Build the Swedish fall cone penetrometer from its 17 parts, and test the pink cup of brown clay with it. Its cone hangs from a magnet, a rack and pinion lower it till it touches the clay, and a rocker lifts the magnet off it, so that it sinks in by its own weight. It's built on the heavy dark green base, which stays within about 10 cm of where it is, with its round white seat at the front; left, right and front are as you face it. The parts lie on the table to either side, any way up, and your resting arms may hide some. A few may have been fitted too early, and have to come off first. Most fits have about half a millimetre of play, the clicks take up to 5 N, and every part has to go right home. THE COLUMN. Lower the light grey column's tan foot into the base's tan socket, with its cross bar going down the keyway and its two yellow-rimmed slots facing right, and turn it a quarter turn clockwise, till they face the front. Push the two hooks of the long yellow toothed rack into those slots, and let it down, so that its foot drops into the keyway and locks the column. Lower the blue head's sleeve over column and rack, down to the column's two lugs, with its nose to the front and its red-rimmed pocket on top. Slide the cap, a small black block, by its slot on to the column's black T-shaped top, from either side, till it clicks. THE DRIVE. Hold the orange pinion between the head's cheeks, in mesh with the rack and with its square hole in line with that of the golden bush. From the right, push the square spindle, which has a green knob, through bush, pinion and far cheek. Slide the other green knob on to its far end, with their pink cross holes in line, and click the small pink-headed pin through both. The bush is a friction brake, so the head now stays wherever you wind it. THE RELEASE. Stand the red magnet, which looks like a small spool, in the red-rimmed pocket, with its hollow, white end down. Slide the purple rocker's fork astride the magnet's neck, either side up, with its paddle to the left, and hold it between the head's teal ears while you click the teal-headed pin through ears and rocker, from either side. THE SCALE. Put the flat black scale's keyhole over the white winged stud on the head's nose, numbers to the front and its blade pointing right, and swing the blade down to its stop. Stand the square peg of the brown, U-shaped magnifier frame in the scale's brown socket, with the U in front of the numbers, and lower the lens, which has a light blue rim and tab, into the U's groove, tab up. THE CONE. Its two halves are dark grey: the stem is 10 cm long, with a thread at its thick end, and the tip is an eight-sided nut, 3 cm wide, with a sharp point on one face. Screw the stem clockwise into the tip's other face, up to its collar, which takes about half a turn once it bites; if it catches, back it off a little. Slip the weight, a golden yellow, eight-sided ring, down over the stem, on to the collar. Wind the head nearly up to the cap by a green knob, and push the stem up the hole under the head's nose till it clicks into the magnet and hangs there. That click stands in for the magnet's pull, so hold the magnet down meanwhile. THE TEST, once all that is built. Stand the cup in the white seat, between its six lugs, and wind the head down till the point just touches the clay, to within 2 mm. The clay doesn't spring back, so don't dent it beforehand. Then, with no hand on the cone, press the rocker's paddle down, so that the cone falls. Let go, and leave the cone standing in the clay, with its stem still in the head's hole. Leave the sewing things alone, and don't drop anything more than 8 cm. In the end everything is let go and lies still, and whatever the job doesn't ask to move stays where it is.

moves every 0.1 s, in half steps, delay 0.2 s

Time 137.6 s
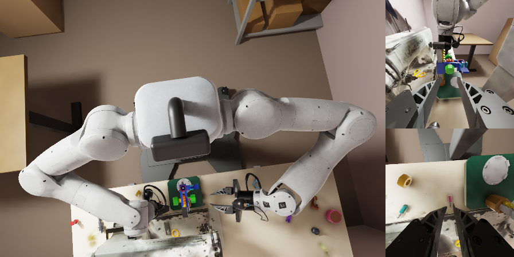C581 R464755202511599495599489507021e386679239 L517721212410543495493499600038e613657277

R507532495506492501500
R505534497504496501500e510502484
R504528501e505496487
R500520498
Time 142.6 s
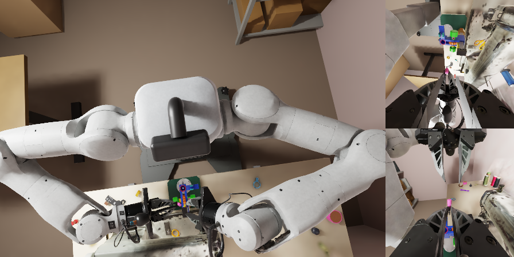C581 R491694214592535517514511402008e373650254 L496684212439579499514510401033e605631251

L499502504
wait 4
L496504499
L492506498
L485516501502502498500
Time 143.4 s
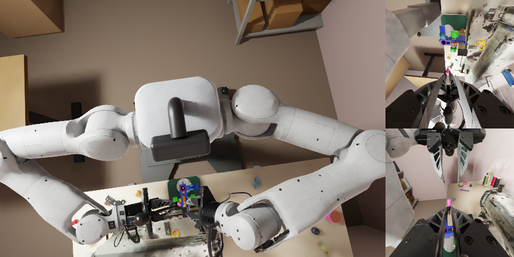C581 R491694214592535517514511402008e373650254 L496684213439579500513510401033e605631251

L481524502e484478480
L480526500e482476480
L484524497
L486518499
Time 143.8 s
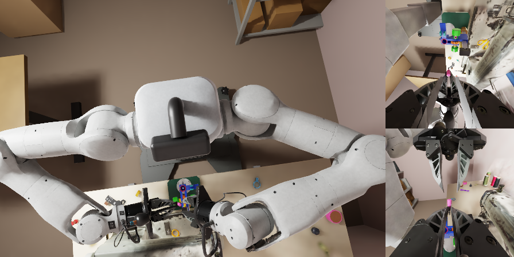C581 R491694214592535517514511402008e373650254 L493688213439580501513511401033e603630248

L489516502
L491510502e489484494
L495506503e491478496
hold
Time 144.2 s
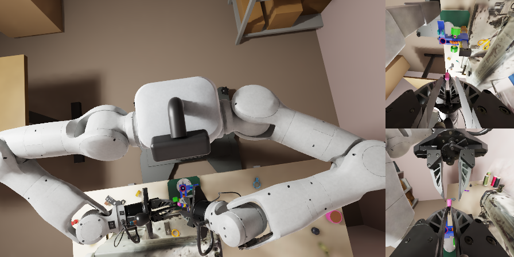C581 R491694214592535517514511402008e373650254 L490691213440580501513511401033e601628246

hold
hold
hold
L498500498500500500467
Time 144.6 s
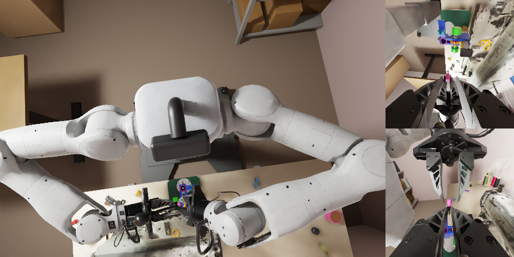C581 R491694214592535517514511402008e373650254 L490692213440580501513511401033e600626246

L498500500500500500467
L500500498500500500481
L500500498500500500493
L500500498500500500493
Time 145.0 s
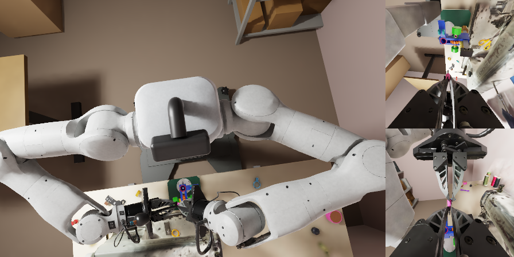C581 R491694214592535517514511402008e373650254 L490692213440580501513511401008e600626245

L500500498500500500493
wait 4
R500500500500500500520
R500500500500500500520
R500500500500500500515
hold
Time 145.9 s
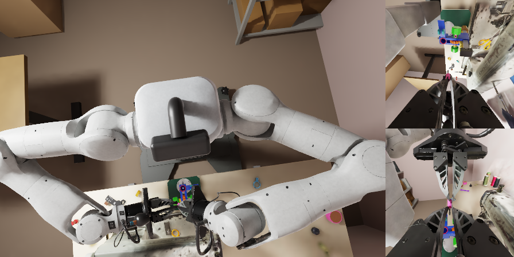C581 R491694214592535517514511402018e373650254 L490692213440580501513511401008e600626245

R496498499 Le493482503
R490496498 Le493480503
R478492495
R469488491
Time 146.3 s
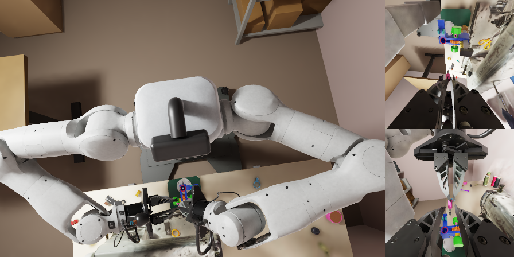C581 R490694214592535518514511402027e373649255 L490692213440580501513511401008e599625245

R459486489
R455484489
R463486490
R473490490 Le493482503
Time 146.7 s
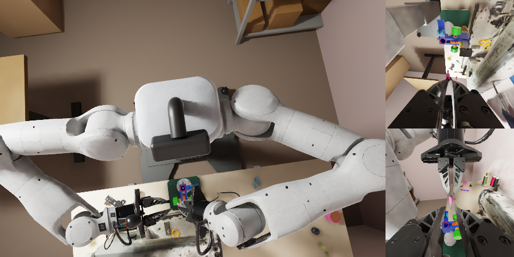C581 R484691213592534518515512402027e373644258 L490692213440580501513511401008e599623246

R473502490503504505512 L504512501499500494493e490480498
R468512489508508510512 L511526498495500487493
R444526486514514521507 L518552500492502478493
R422536482519518528500 L526572501490504469493
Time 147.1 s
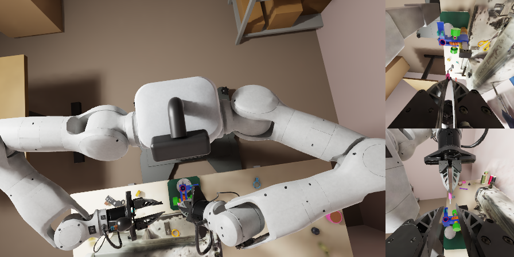C581 R478691211592536517513513402035e373639261 L490693213442582500513510401008e597621245

R409542475522524533500 L528582502491506465493
R403546474522528533500e515438517 L528586504493506466493
R401548475522530533500e518436514 L520572504495504476493
R399550477521532535500 L511558506497502485493e457480471
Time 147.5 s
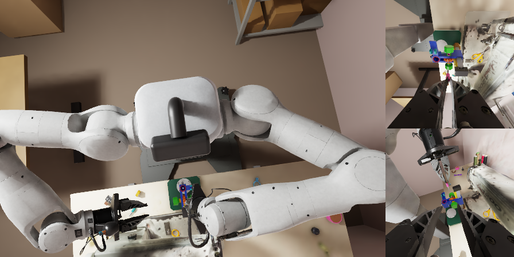C581 R462698208584553510495528404038e375631265 L496707212461592495512499401008e592619239

R401546475518534532500 L505538505500502492493e465474482
R401546475518534530500 L504522503
R401548477516536530500 L500508498
R399548475514538530500 L501504496
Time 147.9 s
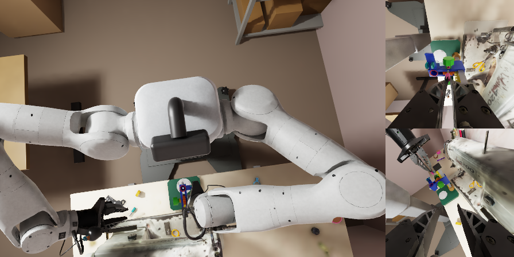C581 R442709203571570501466536413038e378621268 L498717212470595494510497401008e585616233

R401546477515538528500 L501502496e489480504
R401546477513538527500e511478486 Le487476505
R401546477511540527500e509480486 L505500497
R398548479508540528500 L503500496
